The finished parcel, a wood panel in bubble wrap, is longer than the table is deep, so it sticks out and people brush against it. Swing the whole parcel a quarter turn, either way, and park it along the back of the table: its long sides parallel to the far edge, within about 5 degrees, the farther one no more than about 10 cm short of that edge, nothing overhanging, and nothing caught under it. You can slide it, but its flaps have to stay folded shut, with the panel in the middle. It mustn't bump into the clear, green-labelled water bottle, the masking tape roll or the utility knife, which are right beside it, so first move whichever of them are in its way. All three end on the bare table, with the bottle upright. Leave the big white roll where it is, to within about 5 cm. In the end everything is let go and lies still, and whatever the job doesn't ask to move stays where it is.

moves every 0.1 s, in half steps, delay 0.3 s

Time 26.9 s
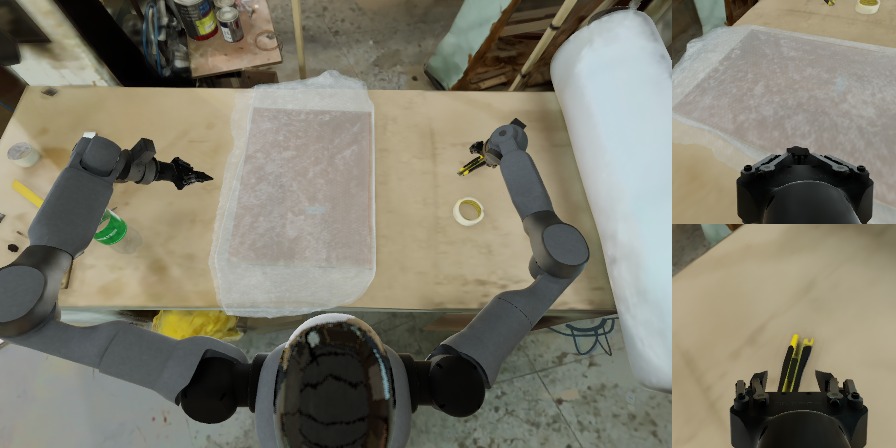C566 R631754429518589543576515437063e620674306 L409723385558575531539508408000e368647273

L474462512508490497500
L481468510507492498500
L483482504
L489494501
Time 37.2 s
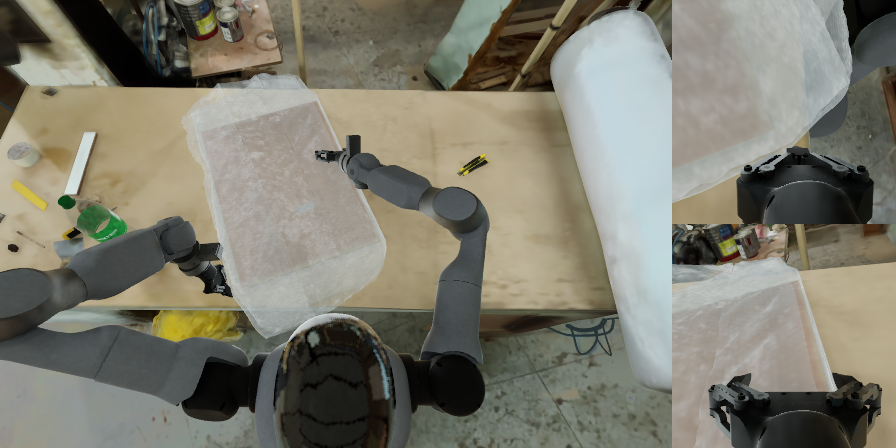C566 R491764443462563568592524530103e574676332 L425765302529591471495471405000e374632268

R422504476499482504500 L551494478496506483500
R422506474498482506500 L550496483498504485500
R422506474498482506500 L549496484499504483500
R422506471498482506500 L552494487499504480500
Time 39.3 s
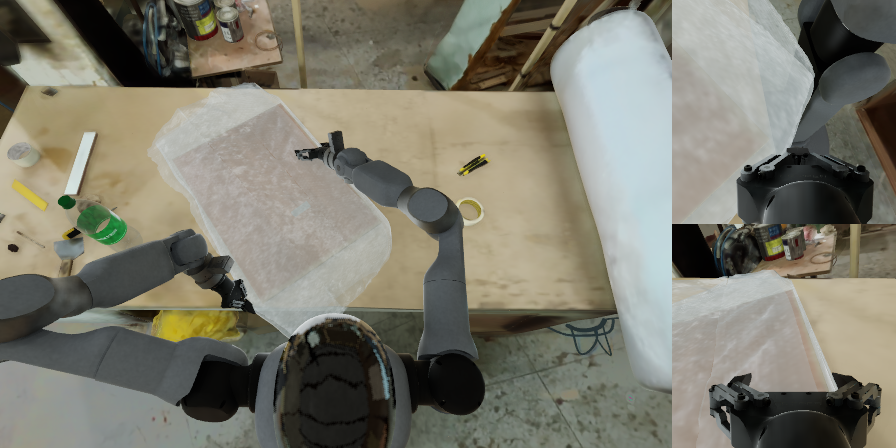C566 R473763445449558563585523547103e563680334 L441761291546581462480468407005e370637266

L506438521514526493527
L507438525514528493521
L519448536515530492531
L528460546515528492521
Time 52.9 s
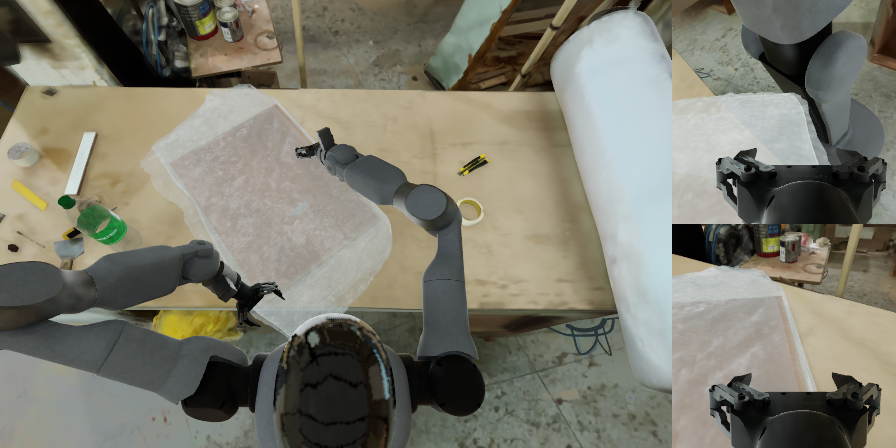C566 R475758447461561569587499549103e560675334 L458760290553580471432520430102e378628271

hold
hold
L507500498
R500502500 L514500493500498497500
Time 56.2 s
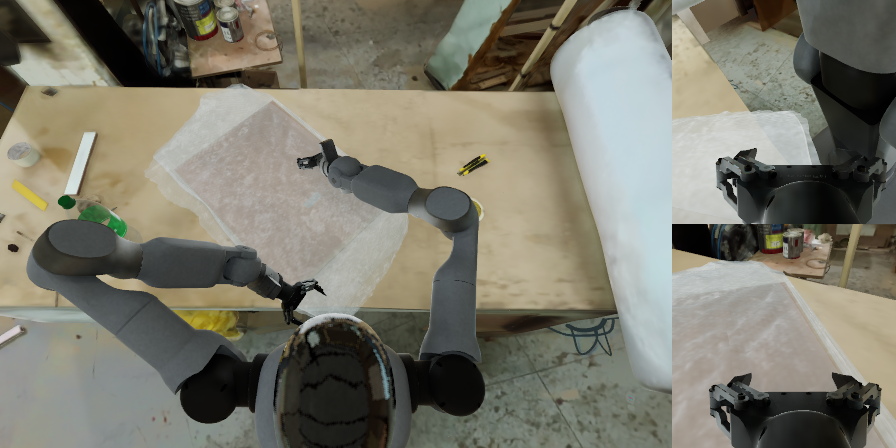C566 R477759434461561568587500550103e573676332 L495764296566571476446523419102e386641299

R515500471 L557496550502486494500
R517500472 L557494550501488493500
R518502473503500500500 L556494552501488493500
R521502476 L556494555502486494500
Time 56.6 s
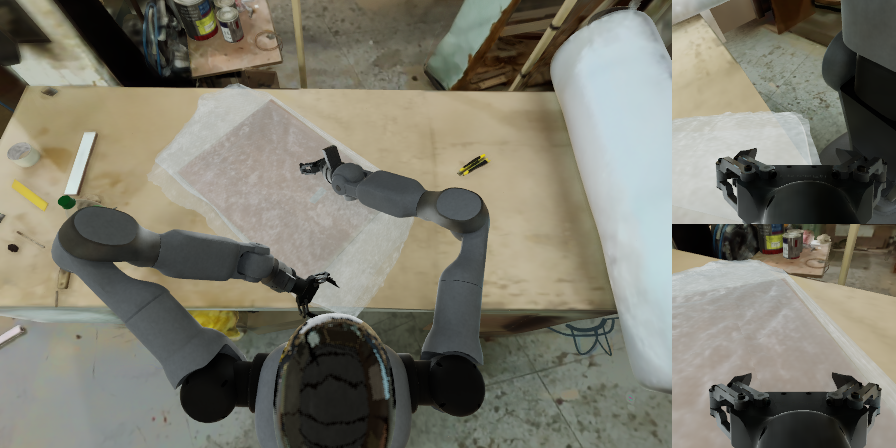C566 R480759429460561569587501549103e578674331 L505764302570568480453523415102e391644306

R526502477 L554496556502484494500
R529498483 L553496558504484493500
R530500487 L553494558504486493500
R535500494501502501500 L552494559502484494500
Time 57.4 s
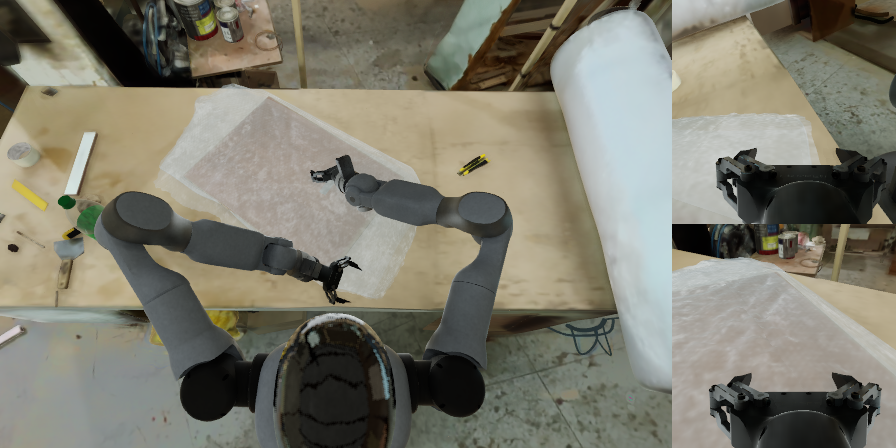C566 R492759424461559570588501548103e589671327 L525764316577563491470523407102e402650317

R549510506499504499500 L545494567502482494500
R550512507 L545496570504482496500
R550512507499502499500 L544496571505482494500
R550514507499502499500 L540494573505482494500
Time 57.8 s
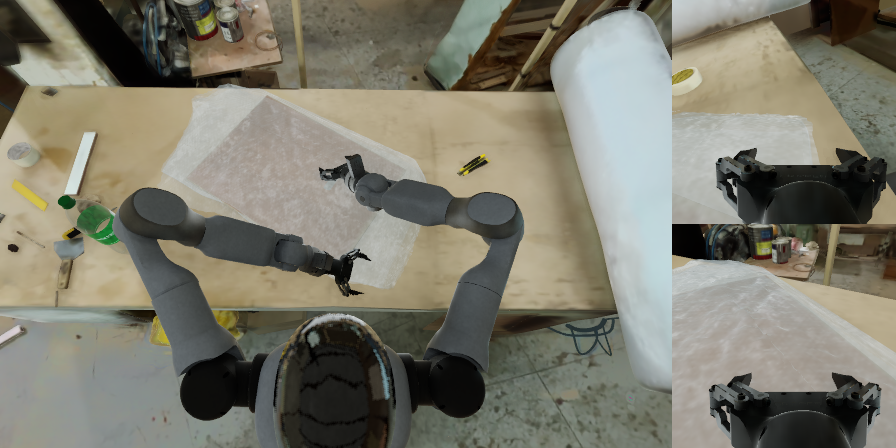C566 R499757426461558572588501547103e593669326 L532763322579561496478522405102e407654321

R546514509499504499500 L534494570504484496500
R536512508 L525494565504486498500
R529510507 L519496560506488500500
R527510505 L515496556506488500500
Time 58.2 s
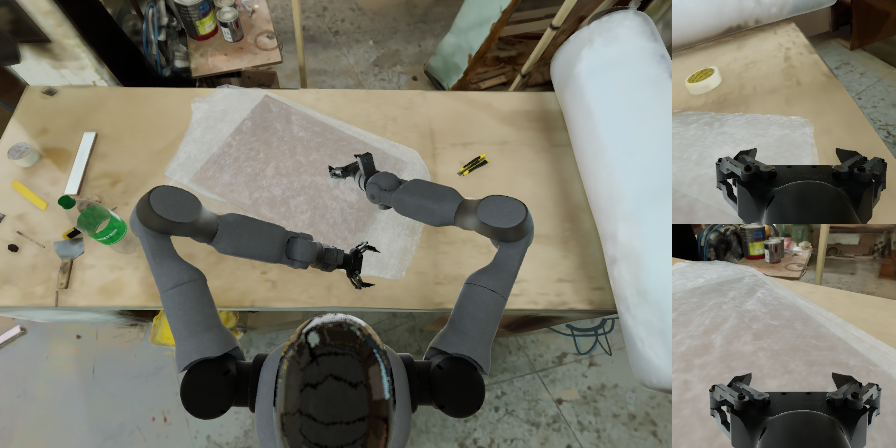C566 R507758428462558573589501546103e597669323 L541763330581558503487522403102e412657325

R526510504501502499500 L513494552504490498500
R521508503 L510496549504490498500
R516510500e500494500 L507494546504490498500
R514512499e497492500 L507494544506492500500
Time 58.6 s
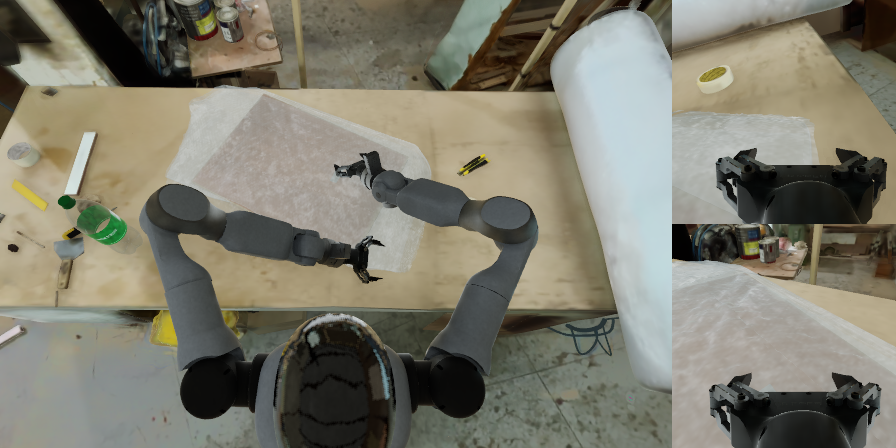C566 R511757429463557573589501545103e598669323 L544763334581558506491522403102e414658326

R513512501 L505496542506492500500
R513510501 L505494542506492500500
R511510499 L505494542504492498500
R511508499 L504494541504492498500
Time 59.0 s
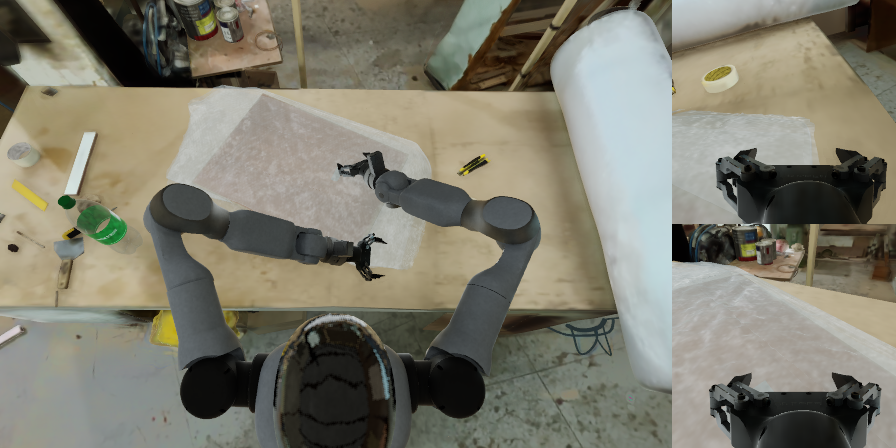C566 R513758430463557574589500545102e599668322 L546764336581558507493523403102e416659327

R508508499 L501494538506494500500
R507508498 L499494534506494500500
R507508498 L499494534506494500500
R506508500 L498494533506494500500
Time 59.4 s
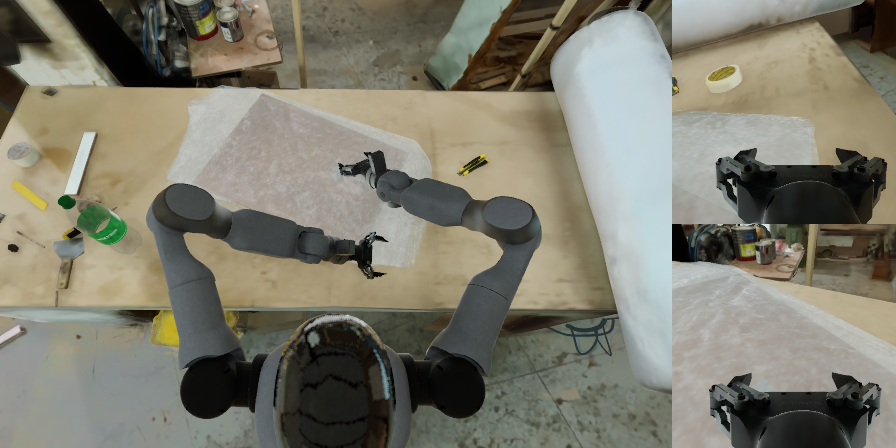C566 R514758430463557573589500545102e599668322 L547764337581557508494522403102e416660327

R504510498 L498494533506494500500
R504508498 L498494533504494498500
R503506497 L498494533504494498500
L498494533506494500500
L496494531506494500500
L496494531504494501500
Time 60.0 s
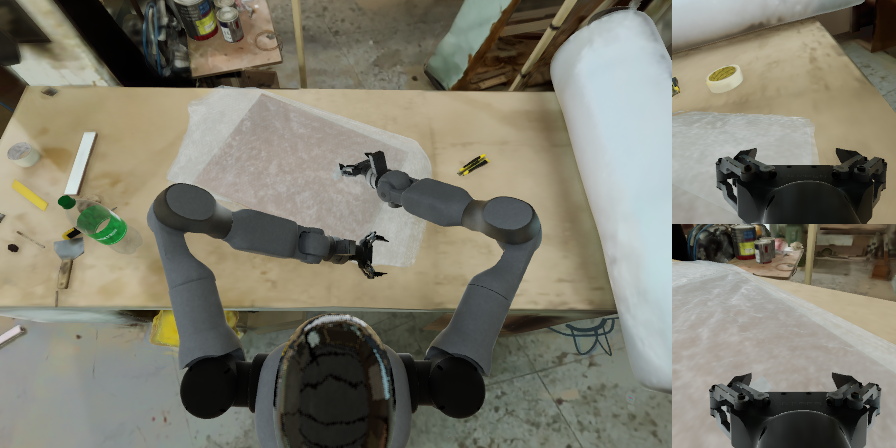C566 R515759430463557573589500545102e599668322 L547764337582557508494523403102e417660327

L496494531504494501500
L496494531506496500500
L496494531504496498500
L496494531504494498500
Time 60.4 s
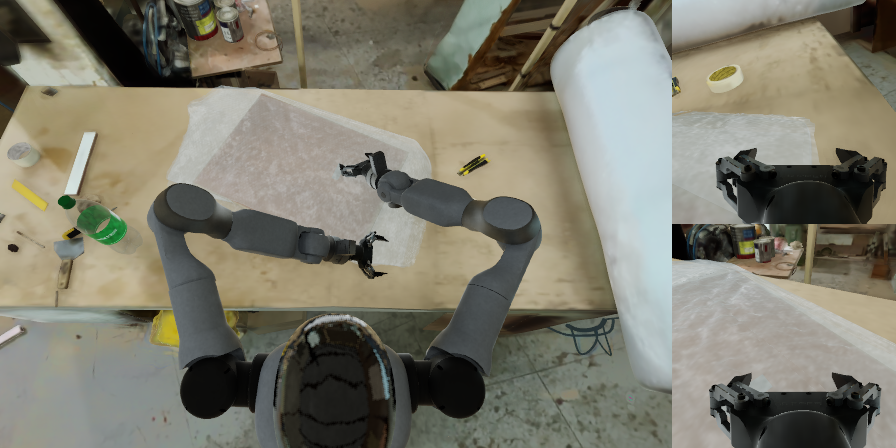C566 R515759430463557573589500545102e599668322 L547764338581558509494523403102e417660327

L496494531504494501500
L496494531504494501500
L496494531506494500500
L496494531504494498500
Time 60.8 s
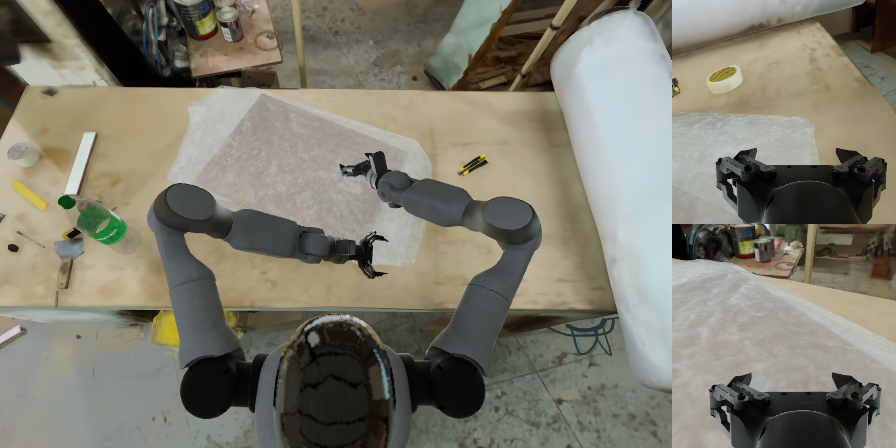C566 R515759430463557573589500545102e599668322 L547764338582557508494523403102e417660327

L496494531504494498500
L496494531503494500500
L496494531504496501500
L496494531506496500500
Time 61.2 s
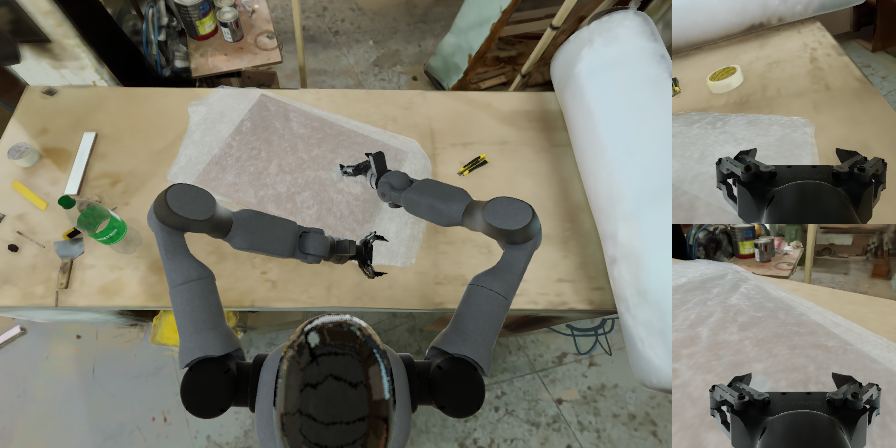C566 R515759430463557573589500545102e599668322 L547764338582557509494523403102e417660327

L496494531506496500500
L496494531506494500500
L496496531504494501500
R499502501 L496496531503494500500
R499504501 L496494531504494498500
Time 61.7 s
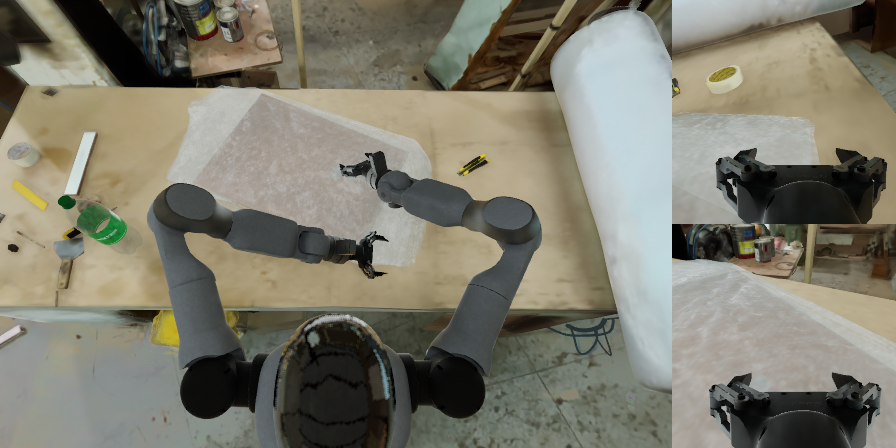C566 R515759430463557573589500545102e599668322 L547763338581557508494523403102e417660327

R500508500 L496494531506494500500
R499510501 L496494531506496500500
R500510500 L496496531504496501500
R499510499 L496496531504496501500
R499510499 L496494531504494501500
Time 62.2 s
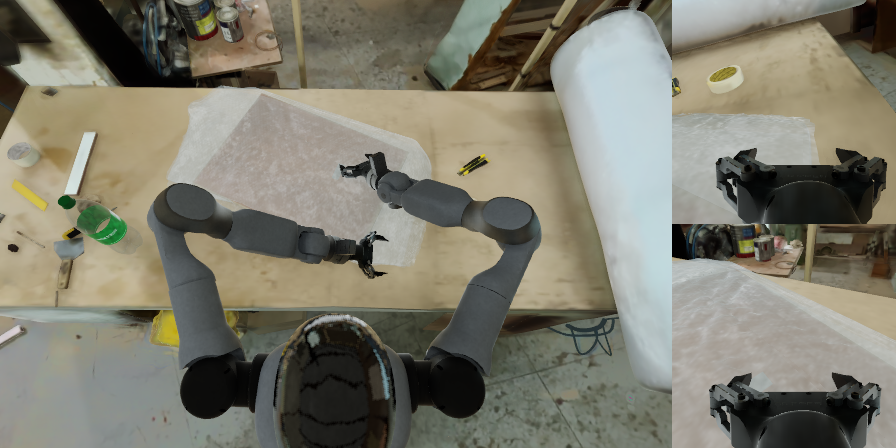C566 R515761430463558573590500545102e599669322 L547763338582557508494523403102e417660327

R498514496 L498494530506494500500
R500516494 L499494531506494500500
R500518494 L501496533504494498500
R500520497e489496506 L502494537504494498500
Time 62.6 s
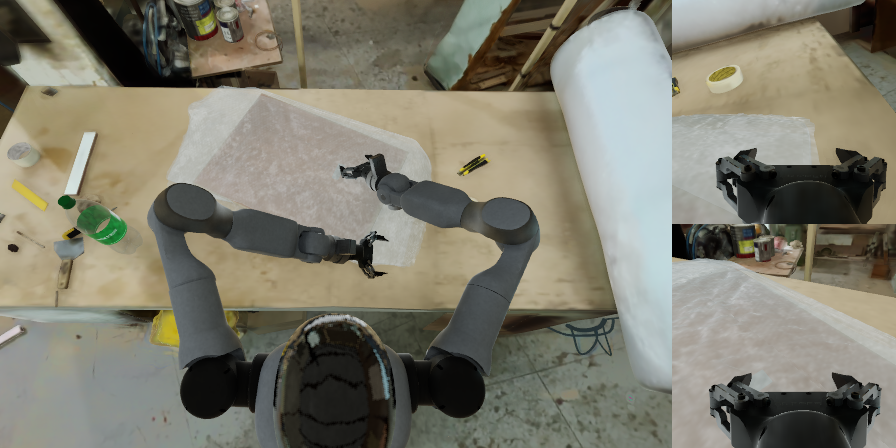C566 R515761430463557574590500545103e599670322 L547763338581557508494523403102e417660327

R500520497e486496507 L505494542504492498500
R500520500497496497500 L511494547504490498500
R500520503 L516494554504490498500
R500520506499494499500 L521492561504488498500
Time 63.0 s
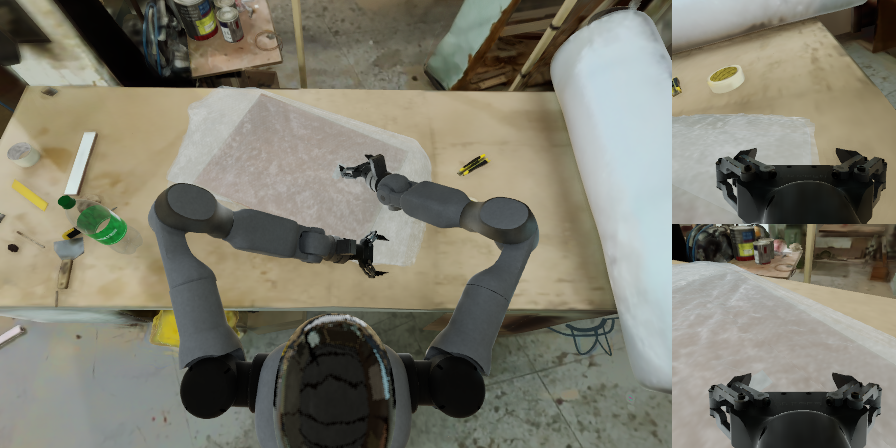C566 R515761431463556574590500545103e598670323 L548764339582557509495523403102e418660328

R498522509499492499500 L522492565504486498500
R499522513497492500500 L524492572504484498500
R500522516496492499500 L527492578505482497500
R501522517497490497500 L530492580505482497500
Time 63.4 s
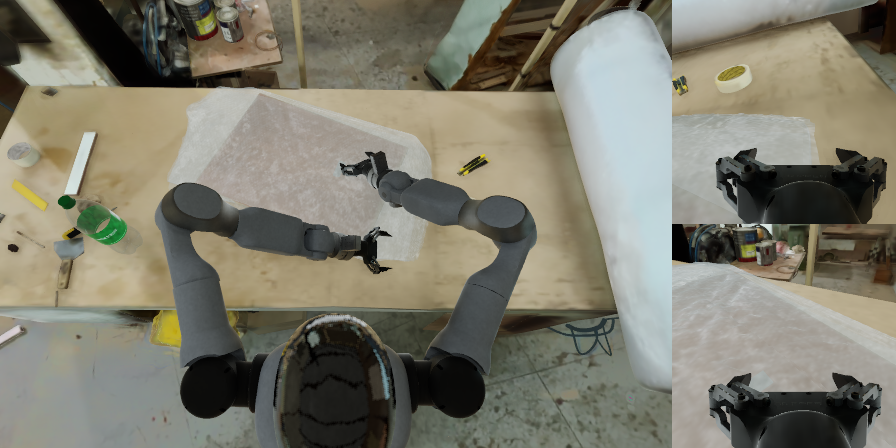C566 R515761434461555574588500547103e597670324 L552764343581557512499522403102e421662329

R500522518499490499500 L529492582504482498500
R501522523499490499500 L529492585504482498500
R501522523499490499500e472510513 L529494587505480497500e520530507
R503522524499490499500 L528492589505480497500e520532507
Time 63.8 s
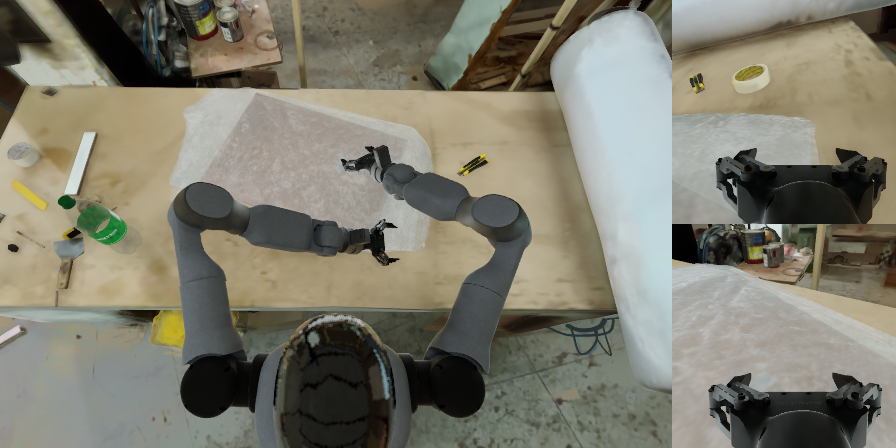C566 R515761440455554571585500553103e594671325 L559764354581556520509522403102e426665331

R501524523499490499500 L527492588505480497500
R500522524499490499500 L524490591504480498500
R497522524499488499500 L524492591504480498500
R497522524499488499500 L521492591505480497500
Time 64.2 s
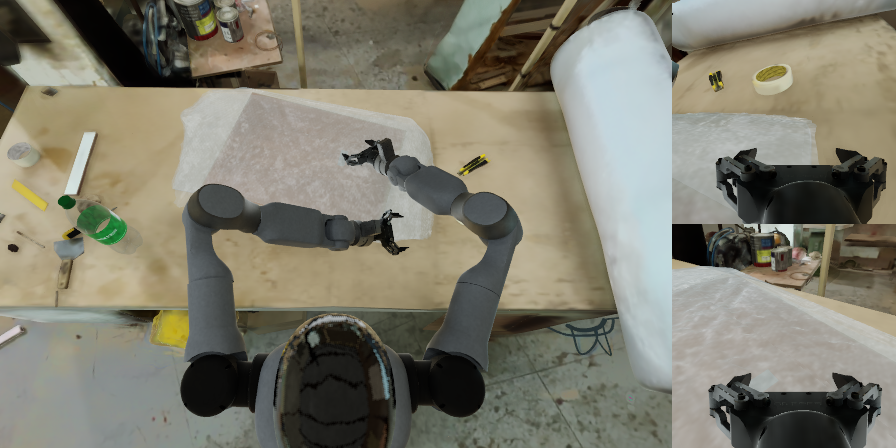C566 R516761447450552569581500558103e589674327 L566764364579554528518523404102e432670333

R497522524499490499500 L518492591505480497500
R497522524499490499500 L517492590504480498500
R496522523499492499500 L514490587504480498500
R495522512 L504490568504486498500
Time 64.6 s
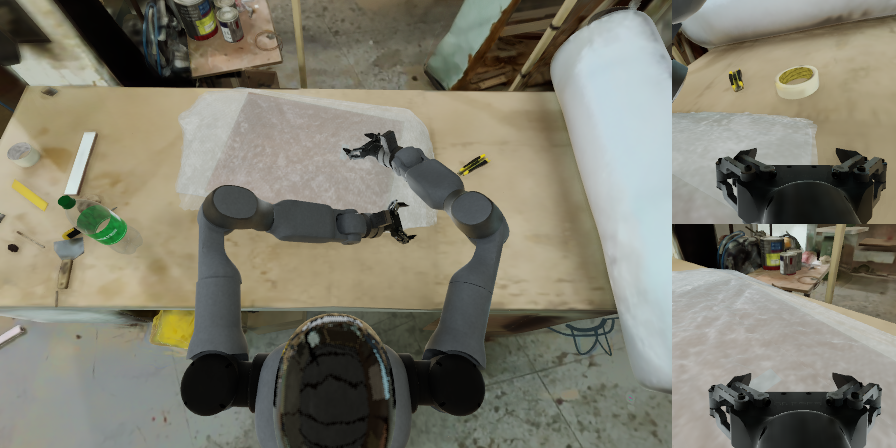C566 R516761452445551566577500564103e585678329 L571764374577553535526523406102e438673333

R495522506497496497500 L498492557503488500500
R493520505499494499500 L499492555503488500500
R495514503 L498492538504490498500
R497510500 L496492520506492500500
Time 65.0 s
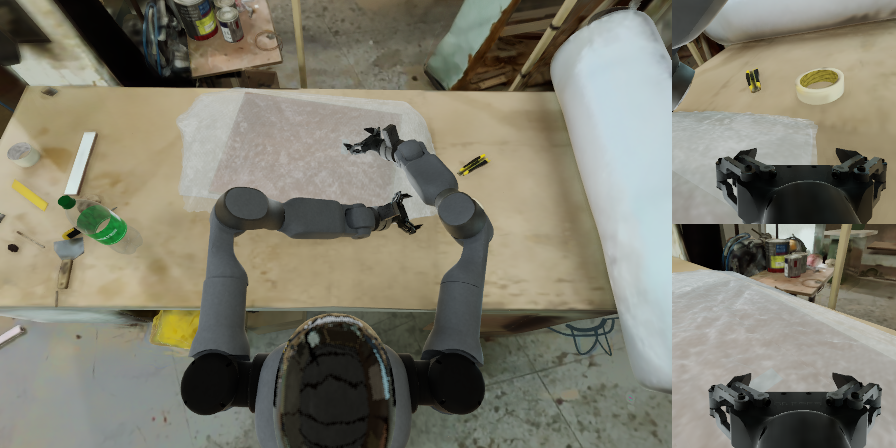C566 R516761457442551564574500567103e579684331 L575764383575553540533523408102e443675334

R496510496 L495492514503494500500
R497504497 L498492509
R497500500 L499492504
R499496501e486492504 L500492500
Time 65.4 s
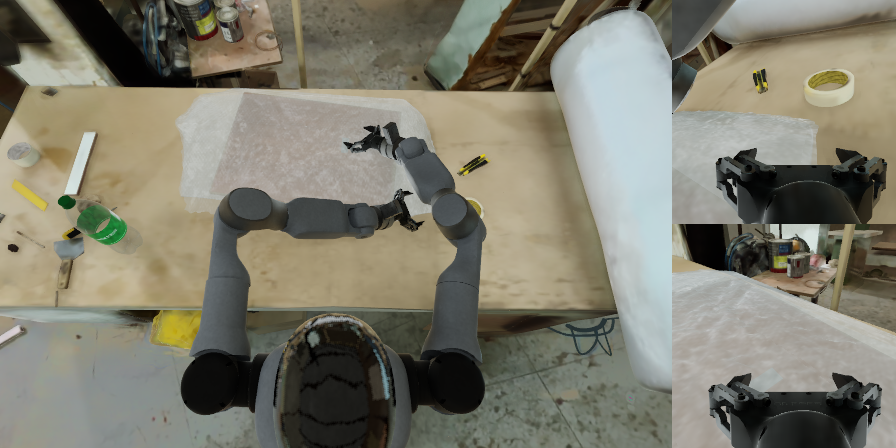C566 R516761458442551563574500568103e577685331 L576764384574552543536524410102e444676334

R497494503 L503492497
R499492504 L502494494
R499488504 L504496493
R499486507 L504496490
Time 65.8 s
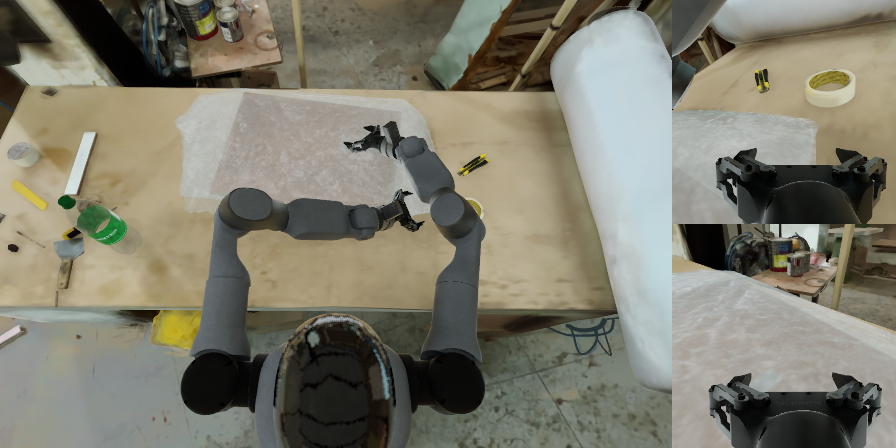C566 R516761458442552563573500568103e576684331 L576763384573552544537524410102e444676334

R499486507 L504496493
R498490506 L504496496
R497492503
R496494502
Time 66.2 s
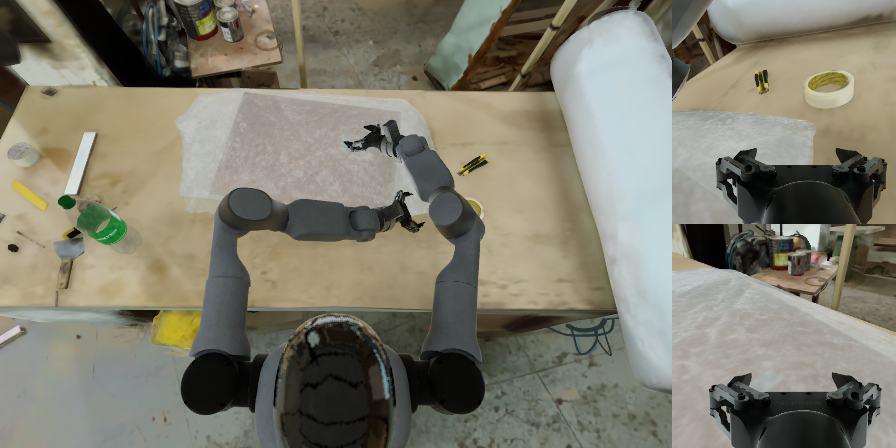C566 R516760459442552563573500568103e575684332 L576763382573552544537524410102e444676334

R497494503
R497496500
hold
hold
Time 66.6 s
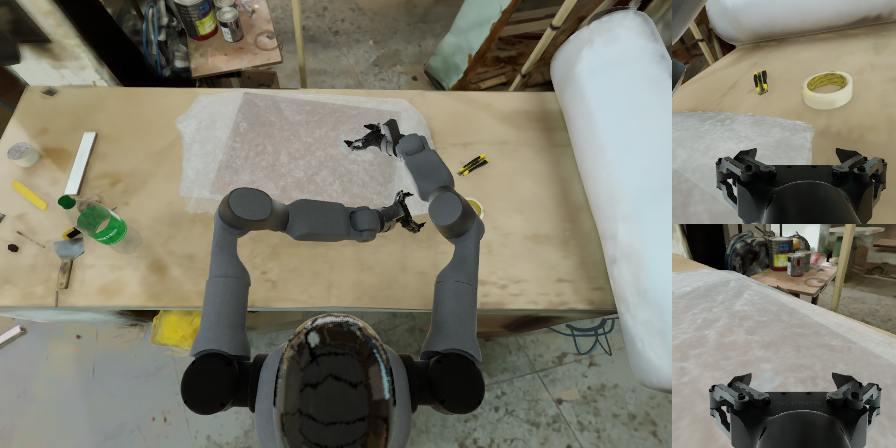C566 R516759459442552563573500568103e575684332 L576762382573552544537524410102e444676334

R503500503
R503500503
hold
hold
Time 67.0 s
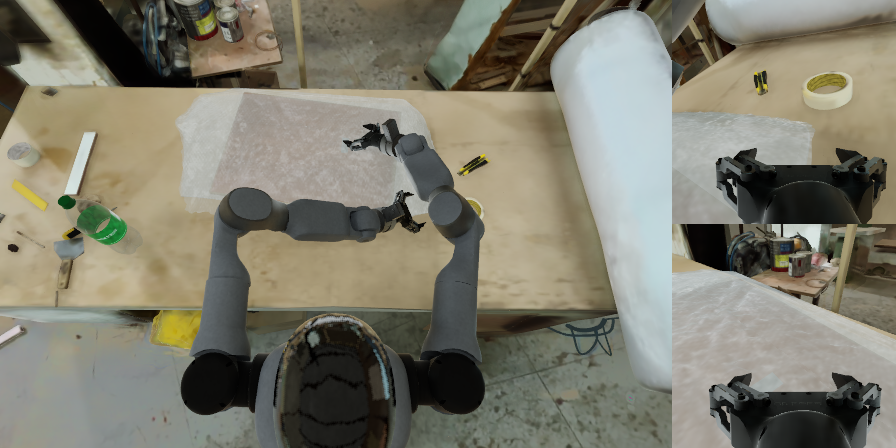C566 R516759459442552563573500568103e575683332 L576762382573552544537524410102e444676334

hold
R502500489496500499500
R506500481494500495500 L500500503501502501500
R518498465488500489500 L500500506
R524502449485500484500 L499502510500502500500
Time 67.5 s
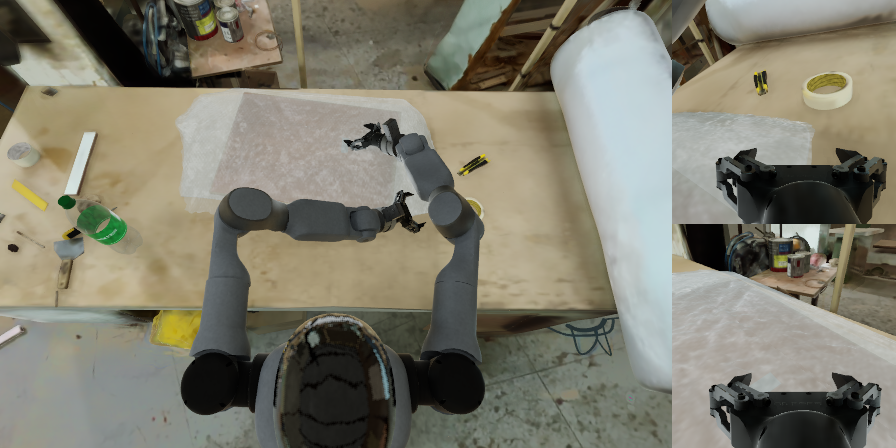C566 R516759458442553562573501568103e577680331 L577762382573552544537524410102e444676334

R523500443483500483500 L498502511
R520502441482498484500 L498502511
R516506455487498488500 L497502513
R517508469491500489500 L497500513
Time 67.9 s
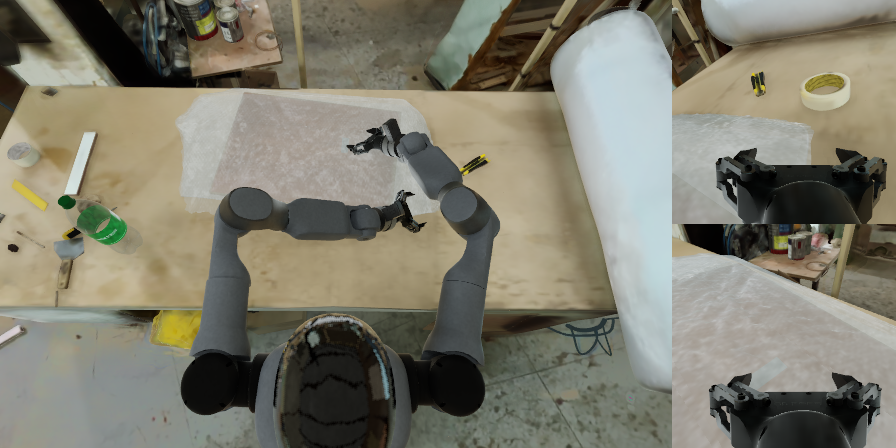C566 R520760448448565556574501568103e581672330 L577762382574552542535524409102e445675334

R510514482495500493500 L494500513
R507510493 L494500513
R507512498 L494500516
R507514498 L494500516
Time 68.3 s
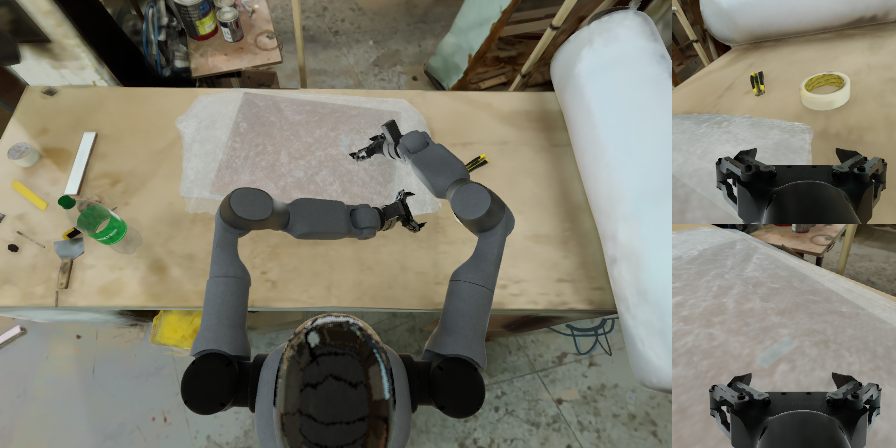C566 R521761443451570552573501568103e583667329 L577763383574552542535524409102e445676334

R507516498e508516499 L494500519
R505518497e506518500 L494500522
R505520497 L495498527
R507520495 L493496532
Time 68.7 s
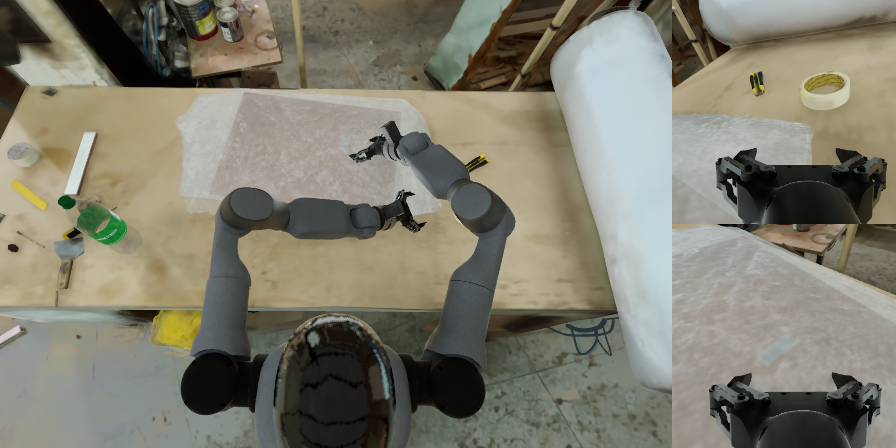C566 R521762443451570552573500568103e584667329 L578763383574552542534523409102e445676334

R507520495 L494496537503494500500e500512500
R507520495 L494494543504492501500e500512500
R508518497 L495492551504490498500
R508520497 L495492557504490498500
